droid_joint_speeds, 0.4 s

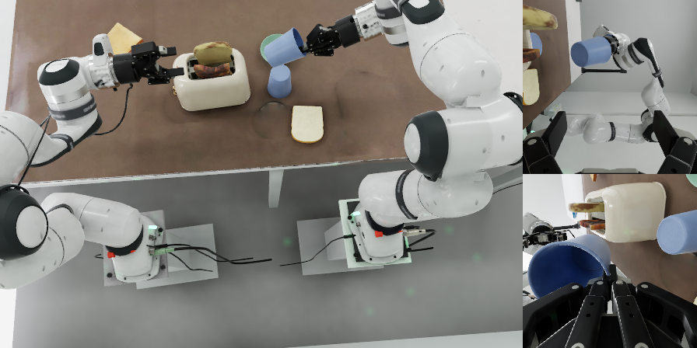R joints -9 -10 9 -135 68 98 -32, 432 -168 228, -10 91 -41, -1 -41 -91, 3. L joints -20 -28 16 -154 -88 100 37, 378 154 302, 8 -100 0, 1 0 100, 88. Camera -178 -26 1145, 27 -1 -96, -7 -100 -1

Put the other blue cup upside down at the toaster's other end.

[0.13, 0.00, 0.08, -0.12, 0.40, 0.00, -0.12, 1.00, 0.00, 0.00, 0.00, 0.00, 0.00, 0.00, 0.00, 0.00]
